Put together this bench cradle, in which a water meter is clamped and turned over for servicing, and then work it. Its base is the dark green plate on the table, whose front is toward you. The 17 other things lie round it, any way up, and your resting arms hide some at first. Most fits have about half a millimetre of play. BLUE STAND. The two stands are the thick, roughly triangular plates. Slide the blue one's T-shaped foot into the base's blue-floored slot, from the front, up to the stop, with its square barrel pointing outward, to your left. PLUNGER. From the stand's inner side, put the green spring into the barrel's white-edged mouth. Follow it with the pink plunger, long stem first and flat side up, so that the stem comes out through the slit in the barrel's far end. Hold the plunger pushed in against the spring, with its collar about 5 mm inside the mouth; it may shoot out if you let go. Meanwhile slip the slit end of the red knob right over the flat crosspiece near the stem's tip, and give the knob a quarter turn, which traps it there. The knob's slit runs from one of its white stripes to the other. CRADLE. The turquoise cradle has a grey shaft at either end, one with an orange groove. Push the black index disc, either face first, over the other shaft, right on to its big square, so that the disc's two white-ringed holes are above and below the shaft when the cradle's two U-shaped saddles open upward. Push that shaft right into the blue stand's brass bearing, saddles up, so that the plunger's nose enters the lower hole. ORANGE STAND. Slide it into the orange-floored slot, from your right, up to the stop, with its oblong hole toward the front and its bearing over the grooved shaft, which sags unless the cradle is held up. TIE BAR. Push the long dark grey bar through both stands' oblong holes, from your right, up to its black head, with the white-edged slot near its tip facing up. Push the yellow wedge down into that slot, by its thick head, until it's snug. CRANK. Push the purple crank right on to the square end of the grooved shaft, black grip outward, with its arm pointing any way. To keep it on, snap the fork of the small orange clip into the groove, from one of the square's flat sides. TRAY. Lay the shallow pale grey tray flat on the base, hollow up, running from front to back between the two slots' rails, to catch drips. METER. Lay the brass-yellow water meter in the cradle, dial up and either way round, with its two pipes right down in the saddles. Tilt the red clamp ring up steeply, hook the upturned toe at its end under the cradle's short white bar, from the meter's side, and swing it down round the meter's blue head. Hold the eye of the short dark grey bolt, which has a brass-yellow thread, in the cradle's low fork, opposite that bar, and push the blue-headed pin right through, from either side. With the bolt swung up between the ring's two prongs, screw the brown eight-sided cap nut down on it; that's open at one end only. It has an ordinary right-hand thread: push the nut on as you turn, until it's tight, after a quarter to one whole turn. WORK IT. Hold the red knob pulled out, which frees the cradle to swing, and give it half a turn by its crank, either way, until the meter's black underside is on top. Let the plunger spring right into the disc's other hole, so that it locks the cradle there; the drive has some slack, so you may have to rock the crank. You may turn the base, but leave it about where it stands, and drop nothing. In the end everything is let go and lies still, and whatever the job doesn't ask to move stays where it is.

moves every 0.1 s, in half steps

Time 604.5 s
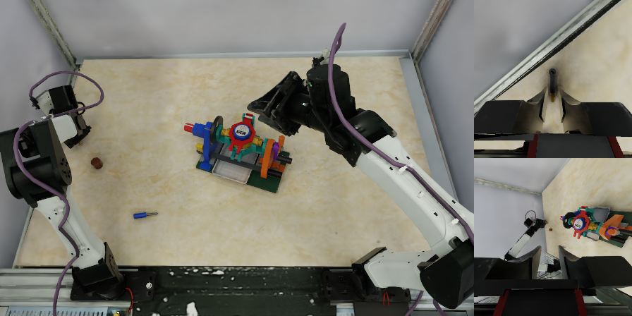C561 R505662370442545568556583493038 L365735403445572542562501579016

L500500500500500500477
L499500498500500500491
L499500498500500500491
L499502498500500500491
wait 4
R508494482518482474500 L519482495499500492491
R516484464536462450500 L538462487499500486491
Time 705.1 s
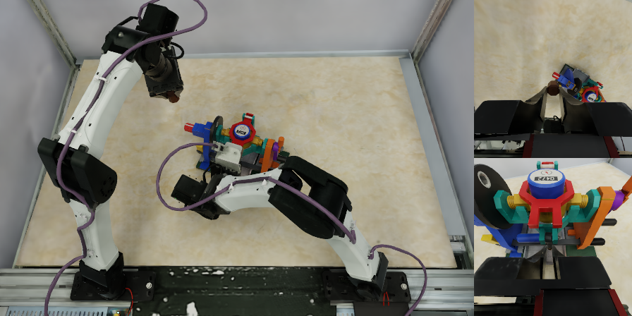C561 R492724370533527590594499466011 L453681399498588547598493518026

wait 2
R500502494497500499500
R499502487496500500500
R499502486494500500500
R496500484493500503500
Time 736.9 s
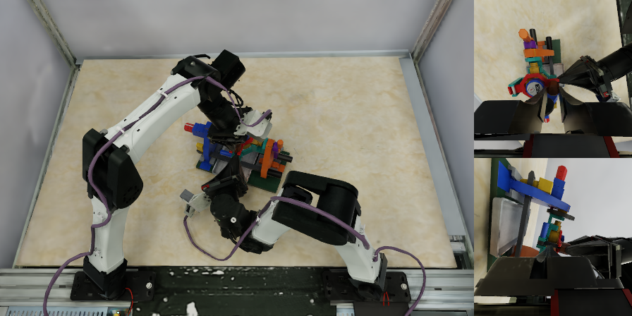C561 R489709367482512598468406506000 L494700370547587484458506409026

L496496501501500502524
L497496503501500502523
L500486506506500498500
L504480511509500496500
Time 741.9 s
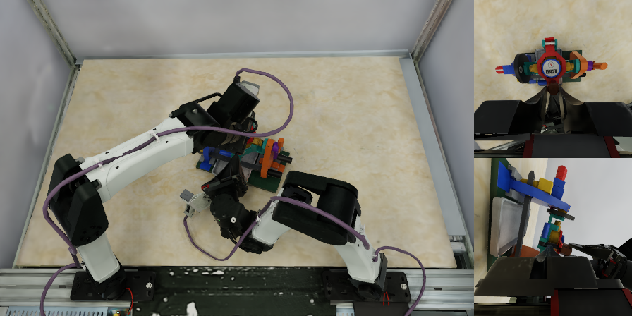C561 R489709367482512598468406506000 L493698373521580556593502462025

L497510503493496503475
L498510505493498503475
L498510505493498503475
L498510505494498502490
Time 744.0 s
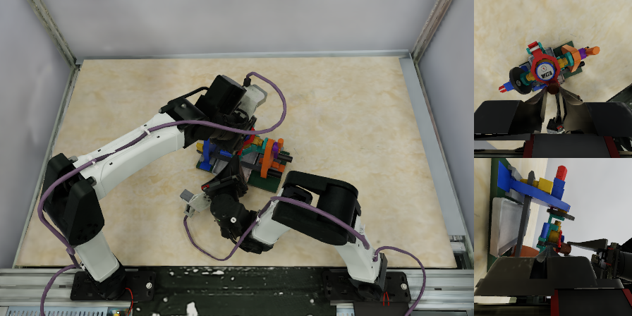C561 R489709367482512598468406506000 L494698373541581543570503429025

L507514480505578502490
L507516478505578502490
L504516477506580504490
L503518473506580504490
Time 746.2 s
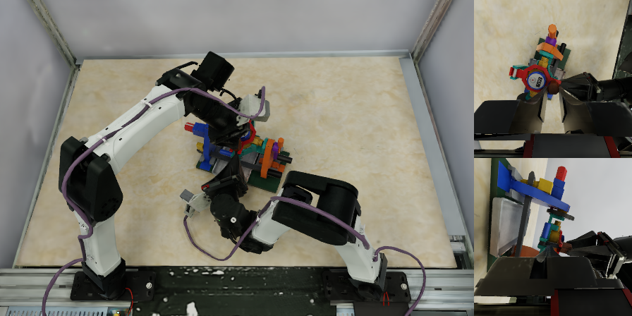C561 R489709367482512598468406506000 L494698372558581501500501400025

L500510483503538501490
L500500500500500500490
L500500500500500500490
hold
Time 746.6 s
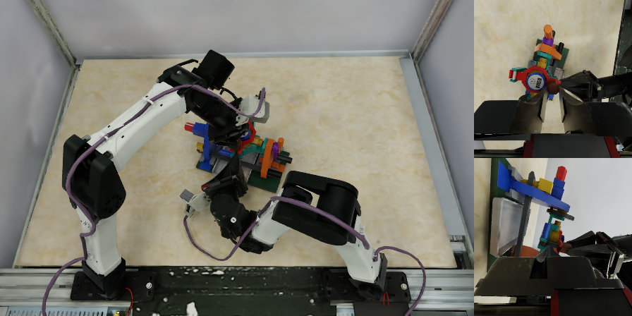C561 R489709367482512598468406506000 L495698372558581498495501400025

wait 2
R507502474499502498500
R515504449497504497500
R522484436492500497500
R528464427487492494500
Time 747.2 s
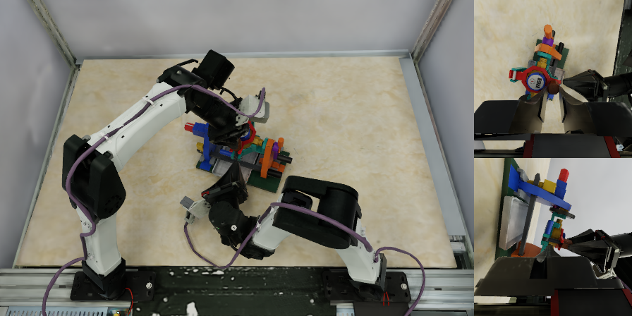C561 R490710362481515597466406507000 L495698372558581498495501400025

R540434448480486503500
R548424469473482513500
R553448482462474517500
R553478486451464517500
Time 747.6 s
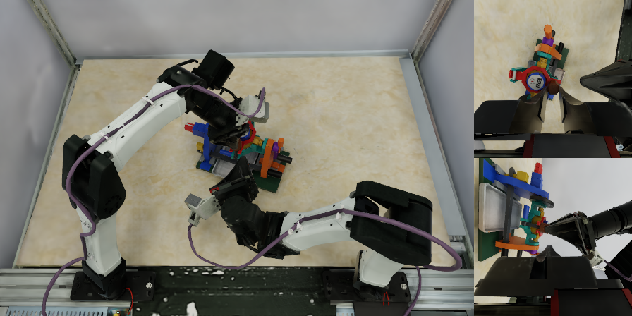C561 R495692357470519594479403513000 L495698372558581498495501400025

R562508489438458522514 L500502500500500500516
R565526485426454531509 L500500500502500499516
R566536481420452542518 L500500500500500500515
R562548476416450550507 L501496497
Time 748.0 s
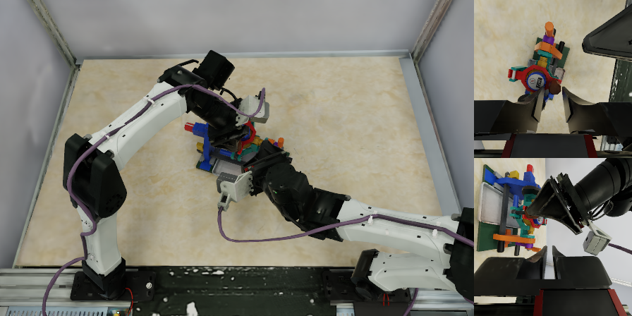C561 R509683361451530582499406534015 L494699372557582498496500400040

R552558473421452552514 L494478490501504502500
R538562470426452552508 L483464485498504505500
R524572463428452553514 L476432499508512499500
R518572459431450555509 L470404516520518490500
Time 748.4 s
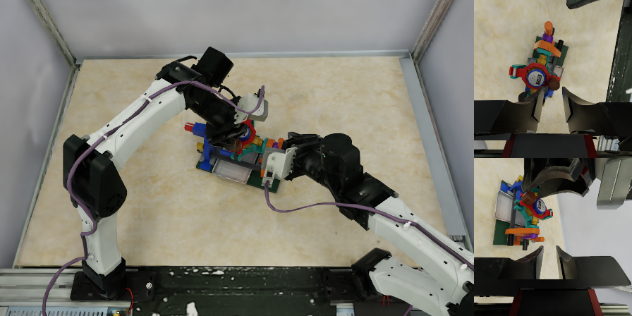C561 R523687366435535567518421559031 L492695372556583498495501400040

R520578462436452561511 L441406553553528482500
R521576466440454566505 L414416578576538475500
R524596484442464567500 L397446578589540476500
R524604501450476564500 L403458581599540474500
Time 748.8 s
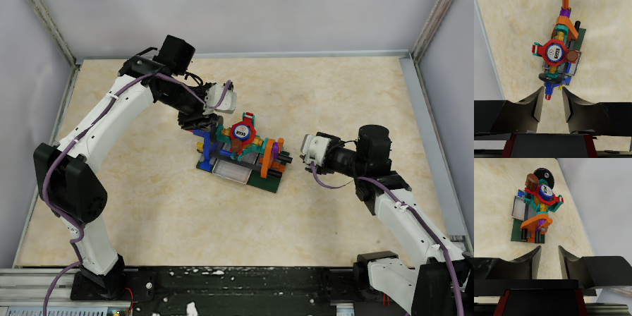C561 R534701368421532553533450580038 L476690383561578514488527404040

R496604495457478551500 L419488572600538483500
R470592484465478537500 L429510571600536487500
R460538479486478525500 L439536564590530493500
R467506481498482516500 L443548558583524498500
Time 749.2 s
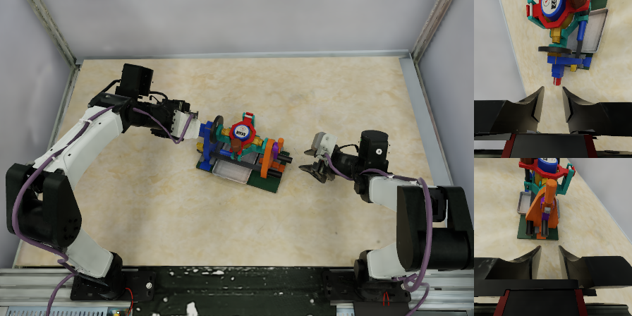C561 R534717370415529544537472589038 L459702389564570533480556420040

R477492479502486512500 L462550540559518498500
R480494476499488509500 L484548519540514497500
R482500475497490508500 L508508514528514494500
R483504472494490507500 L518486512521512492500
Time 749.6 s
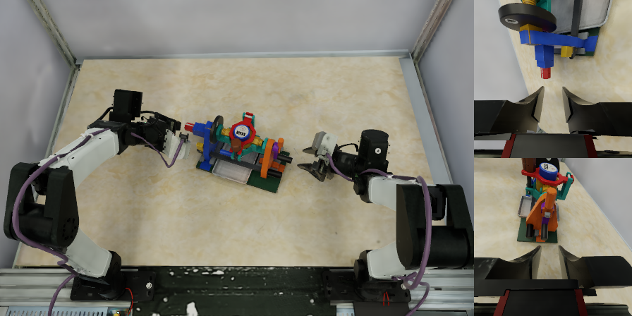C561 R533715370413526543535472589038 L453713391563566540477566429040

R486504475496492506500 L521474511516512492500
R490502485497494503500 L520478507512510493500
R495500491 L518482502510510494500
L517486500509508495500
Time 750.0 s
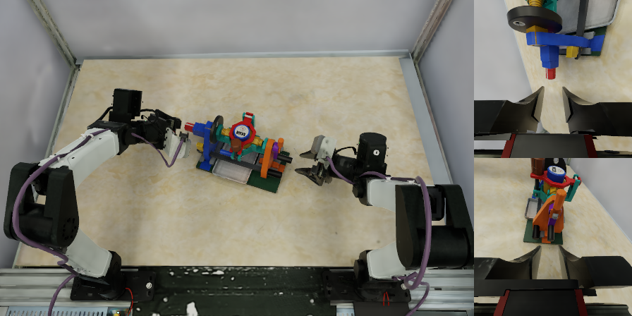C561 R531716367411525539533474591038 L454711393565563542476569432040

L514488497505508496500
L511492496503506497500
L505494496
L503496497
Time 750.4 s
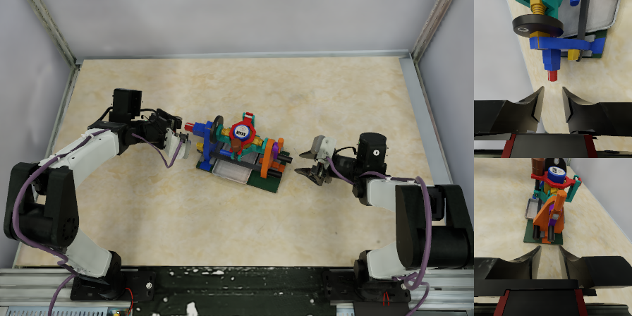C561 R531716367411525539533474591038 L455711393567562541476571434040

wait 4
L498496501
L498496501
L498496501
hold
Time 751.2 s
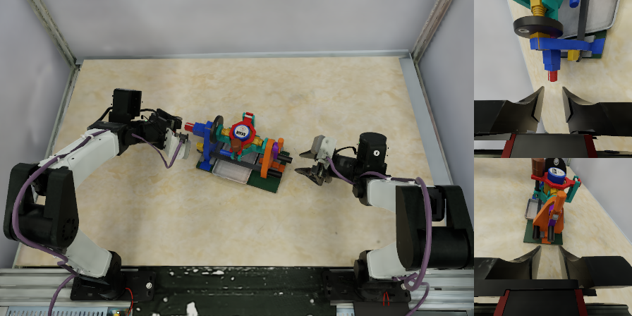C561 R531716367411525539533474591038 L455710392567561541476571434040

hold
hold
hold
R490502513502504499495 L510506509
R483500522504506500495 L521510515502498499500
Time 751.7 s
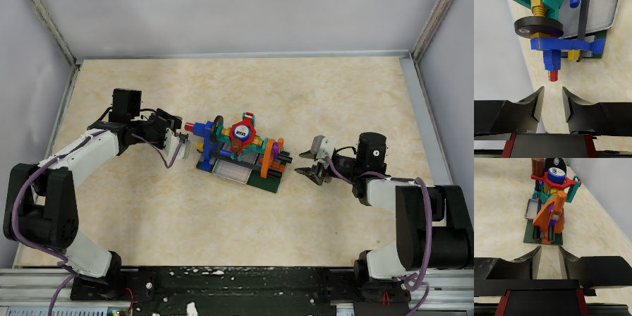C561 R531716367411525539533473591036 L455710392567561542476571434040

R480500527504506500500 L522512519
R483504528503506501500 L526518522
R484506525503506501500 L521526520
R483504524503506501500 L516528519496496501500
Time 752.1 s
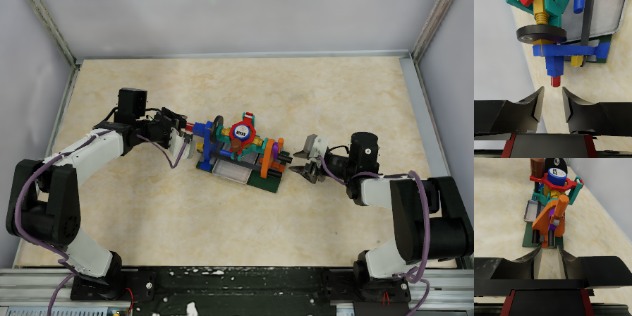C561 R527717368411525539533474591034 L458711394568560542475573436040

R489500521504504500500 L511522517
R491500521 L512520515
R490500519502502499500 L512520515
R485504517 L517522515
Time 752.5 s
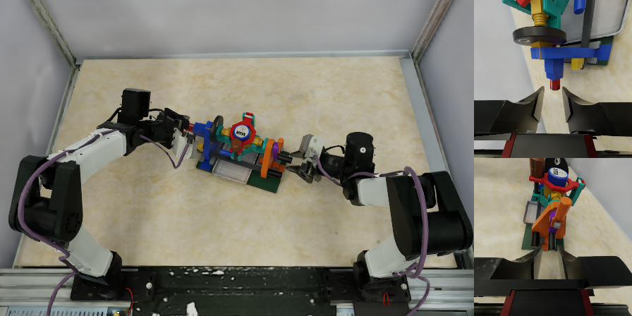C561 R525718369412525539533474591034 L460712395569560541475573436040

R485504517 L516526513494496502500
R490500519 L509524512494496502500
R497494520 L504518511494496502500
R500492522 L502512512
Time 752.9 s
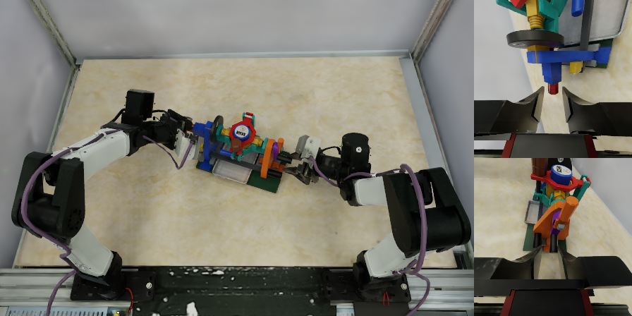C561 R524719368411526539532475591034 L461714395569560540475572435040

R501492519 L502510512
R499492520 L502510512
R501492519 L502506512
R500492517 L504498511
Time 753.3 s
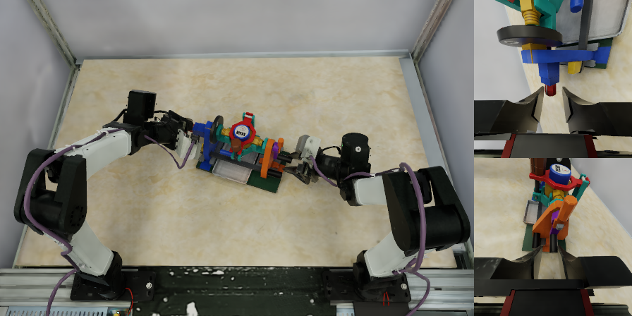C561 R524719369412526539533475591034 L461716395568562540475570433040

R499490515 L504492509
R499488513 L502494506
R499490509
R500496504
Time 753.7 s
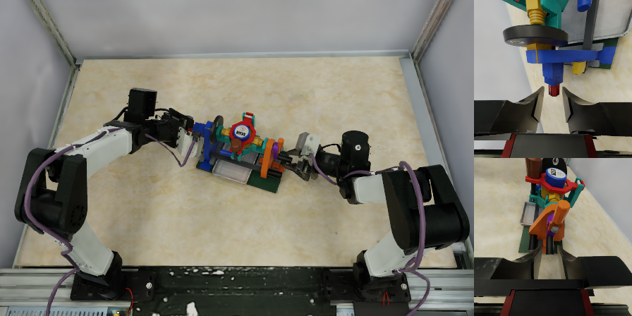C561 R524718371412525541534473590034 L461715396567561541475571434040

hold
hold
R499502498500498500467 L499502498500500500460
R499502498500498500467 L499502498500500500460
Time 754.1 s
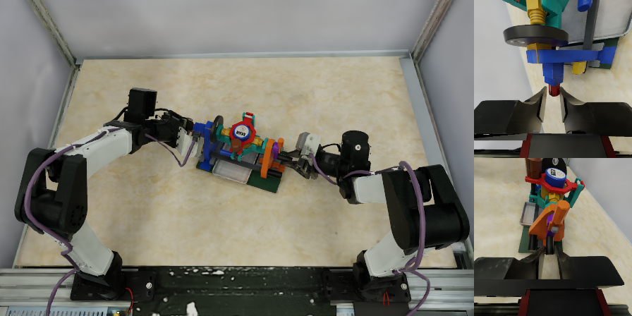C561 R524718371412525541534473590019 L461715396567561541476571434025

R499502498500498500479 L499502498500500500472
R499502498500498500485 L501502497500500500479
R499500498500498500485 L501500497500500500479
R499500498500498500485 L499502498500500500479
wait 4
L490502502
L481502507501498504490
L481502507
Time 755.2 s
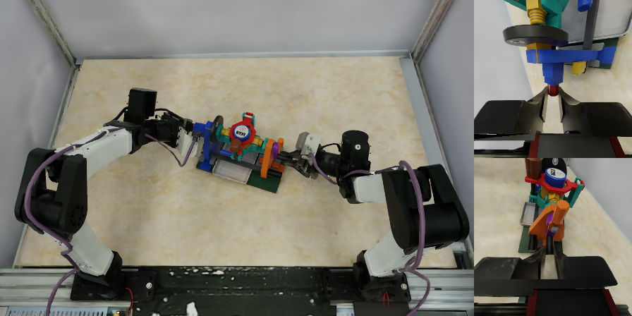C561 R524718371412525540534473590016 L461715396567562541476571434022

L478502509
L474504510501498504490
L470504512502496506490
L465502514502494506490
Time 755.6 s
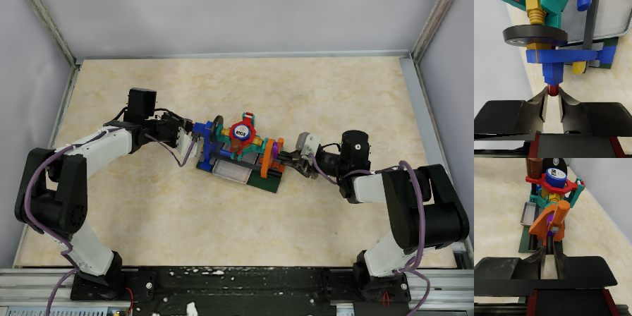C561 R524718371412525540533473590016 L461715396568561541475571434022

L460502518502494506490
L454502520502492506490
L456502519502492506490
L460502518503490507490
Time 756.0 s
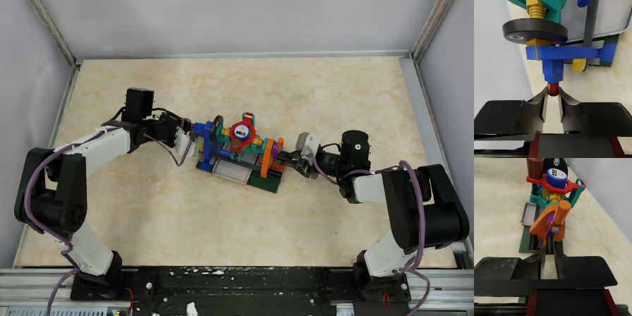C561 R523718371411525540533473590016 L460715397568561541476571434022

L464502518503492507490
L464502518501492508490
L464502518501490508490
L464502518501490508490
L468500517503492507490
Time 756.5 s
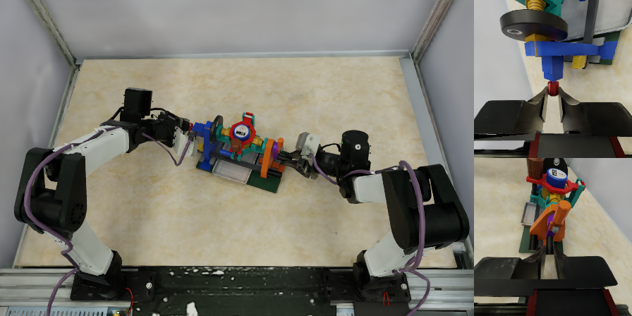C561 R523718371411525540533473590016 L459716397568561541476571434022

L475500514502494506490
L483500511502494506490
L487500510501494504490
L488500509501494504490
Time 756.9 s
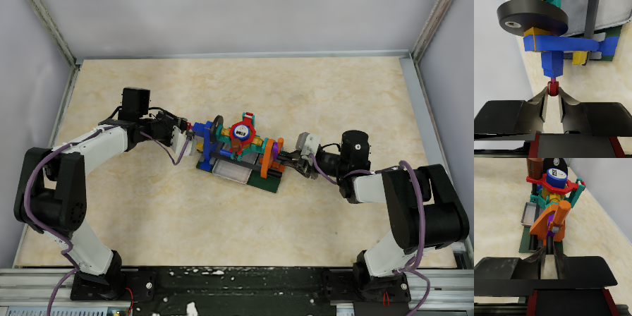C561 R523718371411525540533473590016 L458716398567561541476571434022

L488500509501496504490
L490500508501496504490
L490500508
L490500508
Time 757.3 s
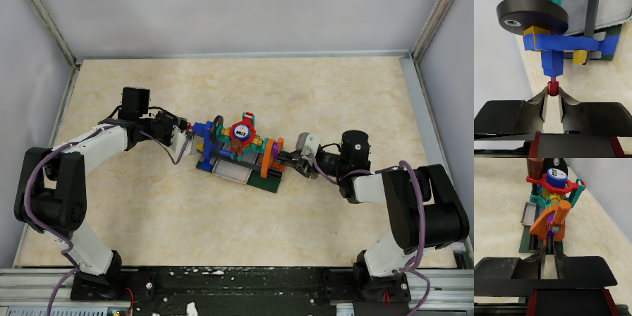C561 R523718371411525540533473590016 L457716398567562541475571434022

L492500507
R499500496498502501490 L492500507
R495500491 L492500507503496503490
R494502490 L490498508503496503490
R492500484 L490500508
R491500478 L492498507
R492500473 L492498507
R491498471 L492498507
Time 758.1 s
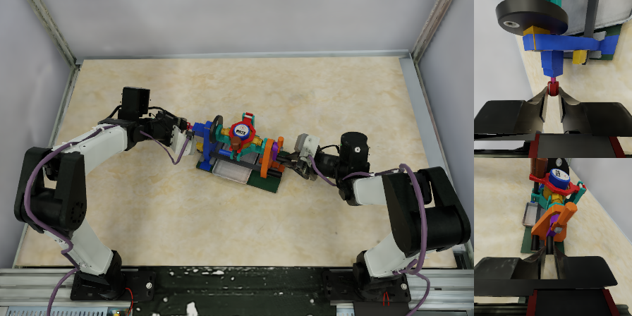C561 R523718369412525540533473590016 L457716398567562541475571434022

R491498471498502501490 L492498507
R492498473 L492498507
R491496471 L492498507
R491496471496502501490 L492498507
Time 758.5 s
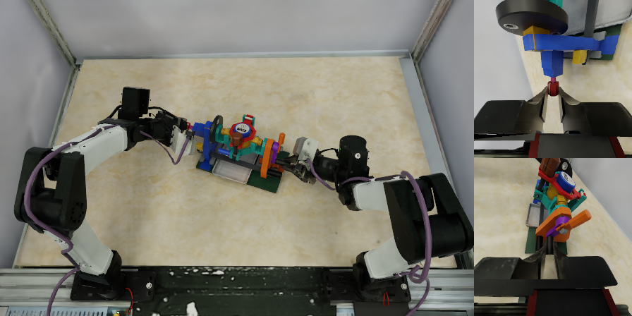C561 R522717367412525540534473590016 L457716398567562541475571434022

R492496473 L492498507
R492494475 L492498507
R492494475 L492498507
R492494475 L492498507
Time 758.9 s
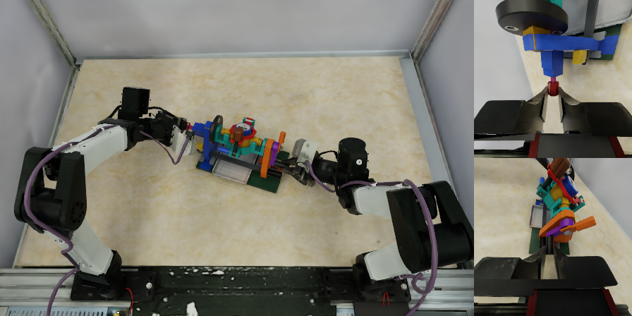C561 R521716365412525540534474590016 L457716398567562541475571434022

R492492475 L492498507
R492490475496500500490 L492498507
R493492477 L492498507
R494490479 L492498507
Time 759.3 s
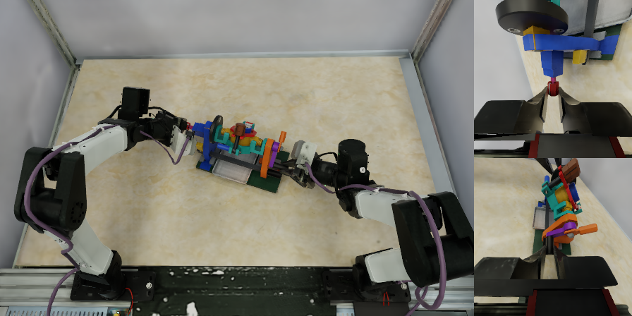C561 R520714362412526540533474591016 L457716398567562541475571434022

R495490481 L492498507
R495492482 L492498507
R494490483 L492498507
R494488483 L492498507
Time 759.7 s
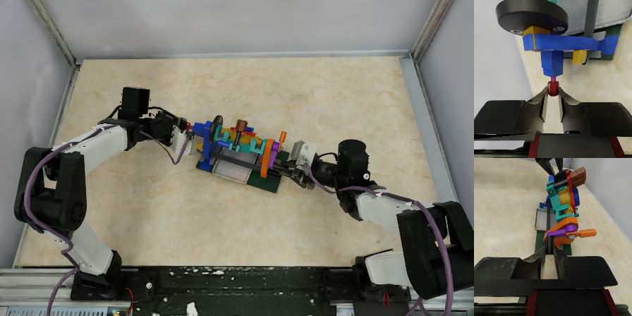C561 R520712361412526540533474591016 L457716398567562541475571434022

R494488485 L492498507
R494486485 L492498507
R495486487 L492498507
R496488489 L492498507
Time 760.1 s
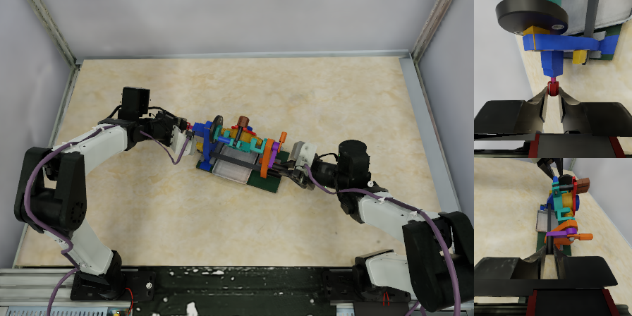C561 R519710360412526540533473590016 L457716398567562541475571434022

R496486489 L492498507
R495484491 L492498507
R495484491 L492498507
R495482493 L492498507
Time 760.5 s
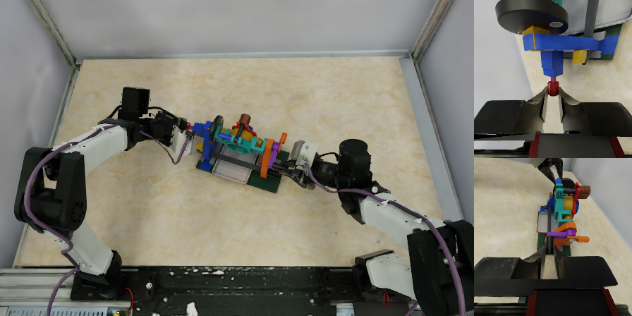C561 R519708359412526540533473590016 L457716398567562541475571434022

R496480495496498501490 L492498507
R496478495 L492498507
R497476497 L492498507
R497474499 L492498507
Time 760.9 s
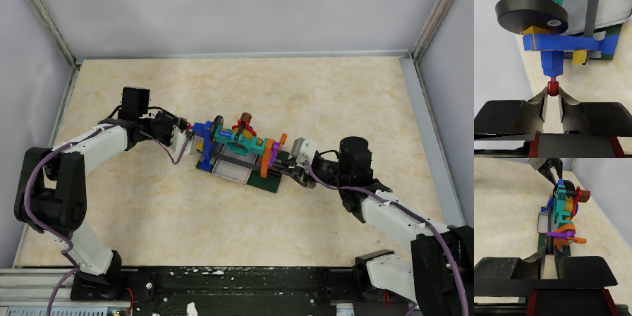C561 R519706359412527540533474591016 L457716398567562541475571434022

R496474501 L492498507
R497472503 L492498507
R498470505 L492498507
R498468505 L492498507
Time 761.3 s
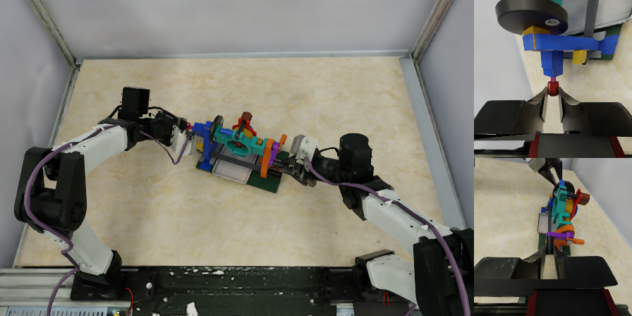C561 R519705359412528539533476591016 L457716398567562541475571434022

R498464507506498504490 L492498507
R499464509506498504490 L492498507
R499464509508498503490 L492498507
R501464513508498503490 L492498507
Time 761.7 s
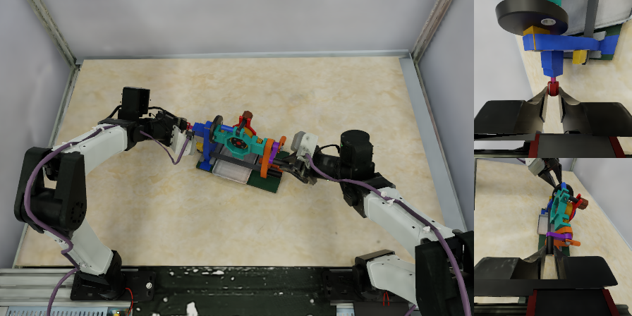C561 R519703360412528539533477592016 L457716398567562541475571434022

R501462514508498503490 L492498507
R502462516508498503490 L492498507
R501464519510498503490 L492498507
R502466521510498503490 L492498507
